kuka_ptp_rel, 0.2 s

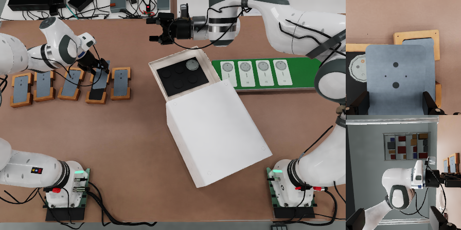R joints 10 32 36 -94 100 133 -42, 526 112 399, -1 100 0, -1 0 -100, 89. L joints -8 8 -4 -134 -21 143 8, 505 387 128, 0 -24 -97, -5 -97 24, 73. Camera -76 3 1047, 35 2 -94, -1 -100 -2

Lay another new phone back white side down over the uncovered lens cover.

R: GRIP(89.4)
L: PTP_REL {A1 -2.55, A2 3.55, A3 2.81, A4 -0.92, A5 9.64, A6 3.92, A7 -7.70}
L: GRIP(62.5)
